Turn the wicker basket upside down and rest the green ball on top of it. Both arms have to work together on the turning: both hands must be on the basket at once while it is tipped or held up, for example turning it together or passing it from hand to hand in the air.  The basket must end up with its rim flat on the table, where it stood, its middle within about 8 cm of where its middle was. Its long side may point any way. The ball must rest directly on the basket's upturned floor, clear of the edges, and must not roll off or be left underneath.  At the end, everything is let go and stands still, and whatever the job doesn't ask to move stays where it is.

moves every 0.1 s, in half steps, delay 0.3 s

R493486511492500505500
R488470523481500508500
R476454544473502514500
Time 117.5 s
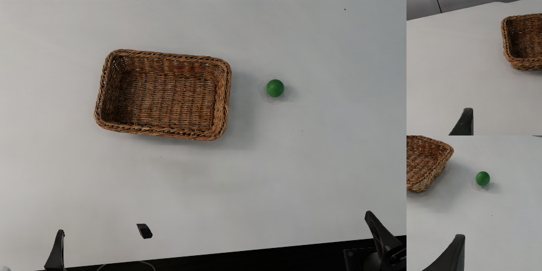C574 R577639263471553580594499534100 L434638253498550587599514494099

R469444562466504517500
R462450573469506515500
R457460577471506514500
R462470573475506510500
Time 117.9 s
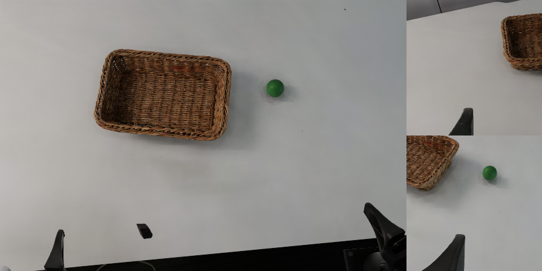C574 R574635267469561573594507534100 L434638253498550587599514494099

R456480572475508510500
R451488574475508510500
R449494578475508508500
R451502578478508504490
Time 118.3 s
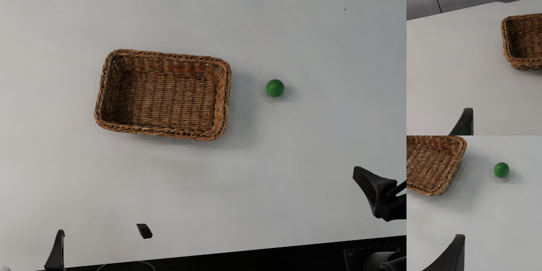C574 R568629278467572561594519529100 L434638253498550587599514494099

R447510576480508504490
R446514572480508504495
R444522569482508504492
R444526567484506503492
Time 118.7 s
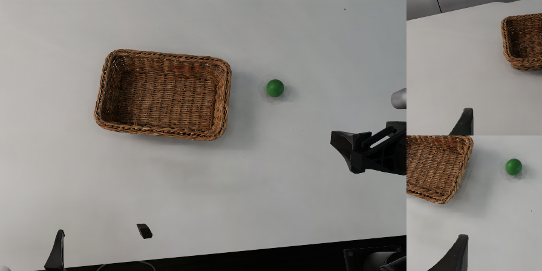C574 R561629288466579551594526522095 L434638253498550587599514494099

R442532563484506503495
R442536561484506501491
R443540557484506501492
R443544555484508501500
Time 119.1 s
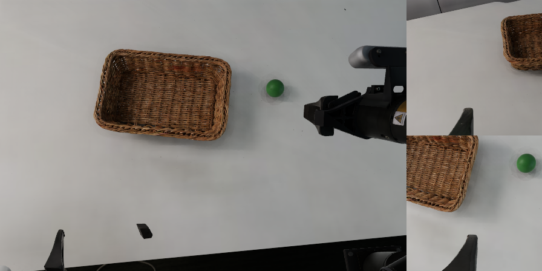C574 R551635300468586540595529514083 L434638253498550587599514494099

R444548549486508501491
R444552547486508501491
R446554543488506501495
R446558541488506499492
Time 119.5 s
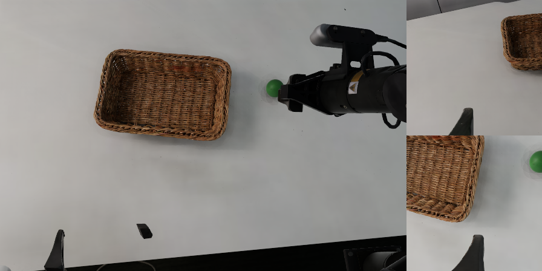C574 R542643309470590531595530507073 L434638253498550587599514494099

R447560538488506499492
R447562534488506499500
R449566530488506499500
R451568528490506499500
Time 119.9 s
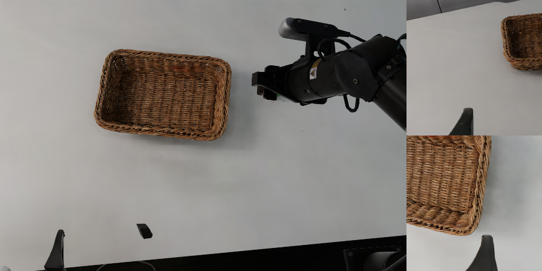C574 R534653315472593524596529501061 L434638253498550587599514494099

R452568526490506499500
R452572522490506499500
R456568516492506499500
R463562513494506499500
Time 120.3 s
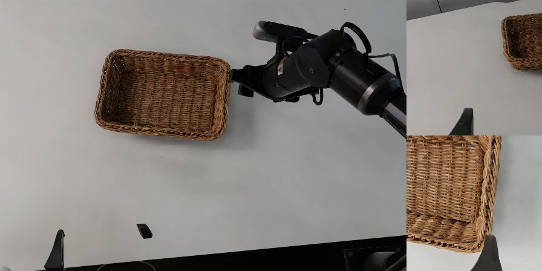C574 R526665319475595518596526496059 L434638253498550587599514494099

R469548511496504500500
R475538510
R479530508500502500500
R483524509
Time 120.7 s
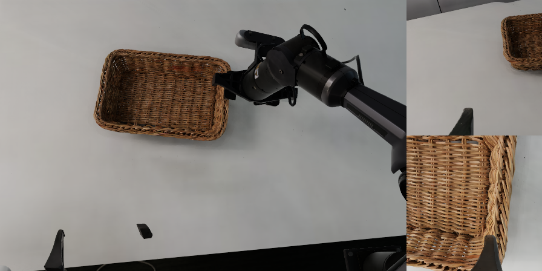C574 R521677321477597513597524492059 L434638253498550587599514494099

R485520507500502502500
R487516507
R489514507
R489514507500502502500
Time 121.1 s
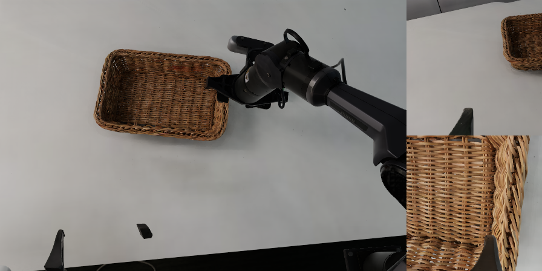C574 R518683322478597511597523490059 L434638253498550587599514494099

R488514505
R488512505
R490506503
R492500503
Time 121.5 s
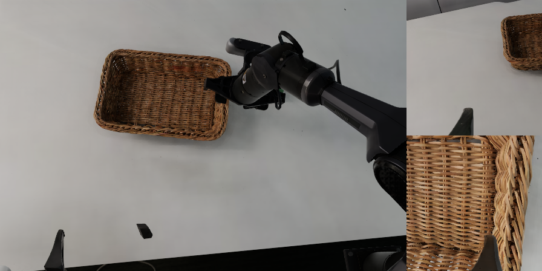C574 R517686322479597511597523490059 L434638253498550587599514494099

R494498503
R494498503
R494498503
R494496503
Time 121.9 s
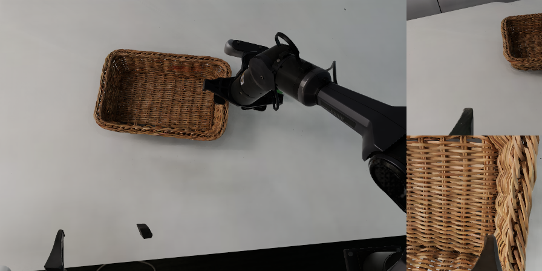C574 R517687322478597511597523490059 L434638253498550587599514494099

R494498503
R494498503
R496498502
R496498502
R496498502
R496498502
R496498502
R496498502
R496498502
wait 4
R492522505
R483544511
R477564512
R477572510
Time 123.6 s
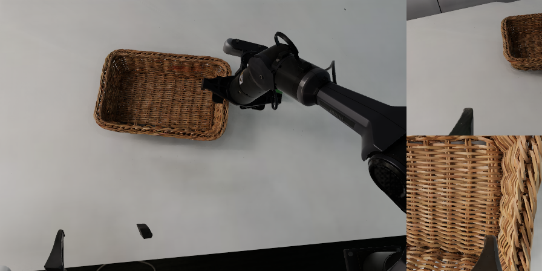C574 R516687323478597511597524489059 L434638253498550587599514494099

R481560508
R487546509
R491524507500500500460
R495508506500500500460
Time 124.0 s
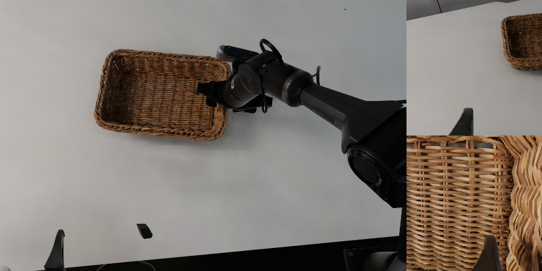C574 R513697324478597511597523489059 L434638253498550587599514494099

R498500502500500500460
R500498500500500500475
R504502498500500498488
R515512491497500494489
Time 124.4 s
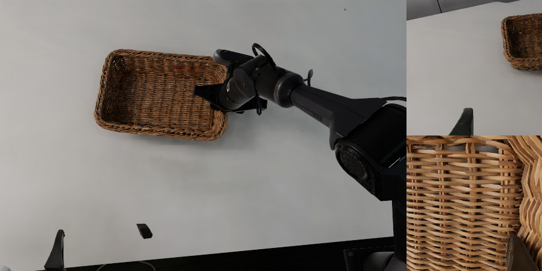C574 R511702325478597511597523490019 L434638253498550587599514494099

R517514489497500494490
R517514489497498494490
R517484489496498500490
R517454489497498508490
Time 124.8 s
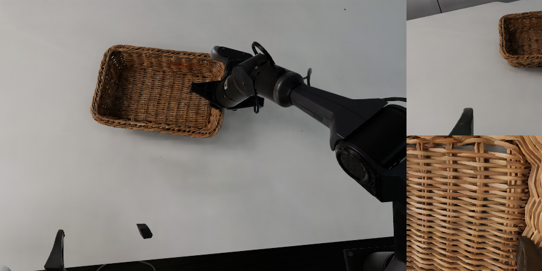C574 R509700326475596513596526489011 L434638253498550587599514494099

R517458489497498506490
R510436501503502514490 L505496514502502496500
R501414514510506521490 L510492527503504492500
R499404516512508523490 L511490535505504488500
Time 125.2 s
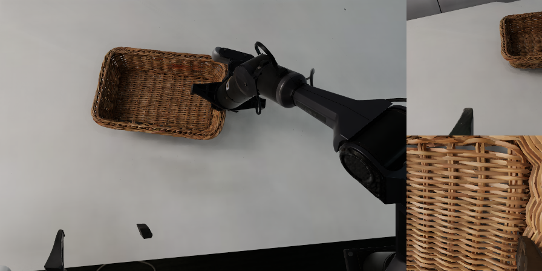C574 R510698324474596511596527489011 L434638253498550587599514494099

R498408528522516524490 L521488554508506483500
R497422534526524522490 L530486569508508477500
R501434536530534525490 L541486578509510471500
R501442534530538525490 L551488579509512465500
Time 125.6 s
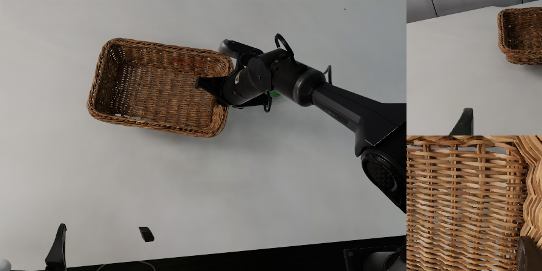C574 R510690324468594512593533487011 L435637255501549587599512492099

R504448526532536527490 L558494573507512462500
R500448518532532529490 L562498568507512462500
R499450508529530535490 L563502560505510464500
R498448500529528537490 L568504554503512462500
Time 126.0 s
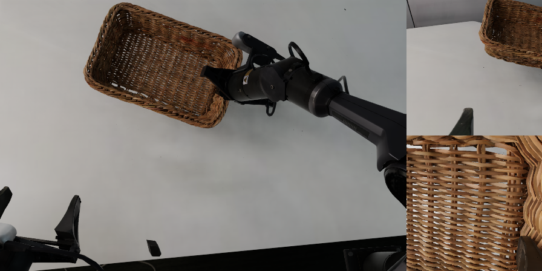C574 R511682327462587530585546476011 L441635267514545588599497486099

R499448488526526542490 L570506544501512462500
R498448480522524546490 L571508538501512462500
R495448467518518552490 L572510530499512462500
R492448457518512552490 L574510527499512462500
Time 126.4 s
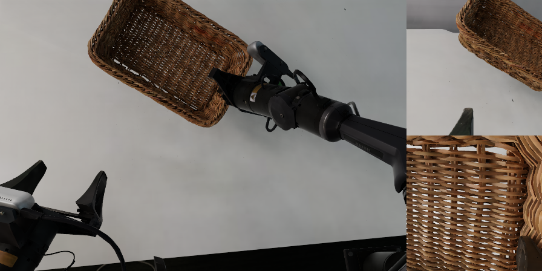C574 R512680326456577547573560469011 L451637277528540588596479479099

R489448445513506553490 L575510521497512464500
R489448439509504555490 L573510518497512464500
R489452461508500541490 L549506512498508474500
R489452463507498537490 L541502510498506478500
